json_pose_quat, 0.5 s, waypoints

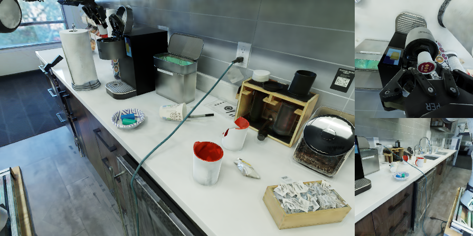R 631 494 362, 40 9 -91, -23 97 0, 50. Camera 247 -599 512, 53 66 -54, 78 -62 1
{"arm": {"position": [0.631, 0.494, 0.362], "rotation": [0.206, -0.116, 0.971, 0.022], "gripper": 0.050}}

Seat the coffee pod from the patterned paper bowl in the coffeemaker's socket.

{"arm": {"position": [0.651, 0.494, 0.342], "rotation": [0.200, -0.120, 0.972, 0.027], "gripper": 0.040}}
